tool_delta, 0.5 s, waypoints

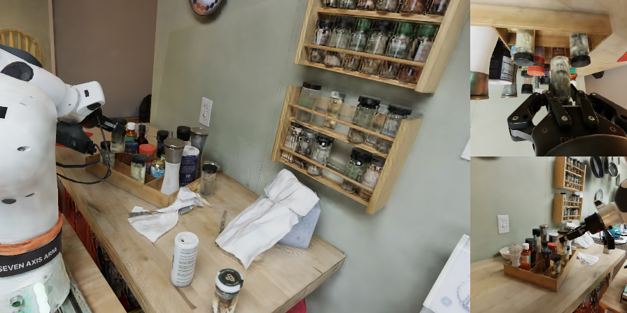R -315 340 892, 35 54 76, -91 -1 42, 41. Camera 520, 7 37 92, 98 -18 0

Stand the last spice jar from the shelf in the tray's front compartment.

R516492517499496499460
